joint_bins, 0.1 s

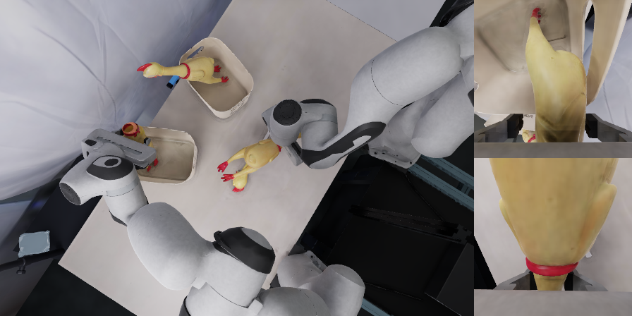R joints 3 11 33 -154 3 157 13, 300 -55 104, -17 4 -98, 88 -43 -17, 28. L joints 5 42 -6 -89 -50 126 -26, 712 202 173, 10 -67 -73, 97 22 -7, 74. Camera 363 153 1092, 4 -8 -100, -84 -54 1

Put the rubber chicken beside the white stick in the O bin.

126 121 127 130 130 116 126 0 129 124 129 126 129 125 127 242
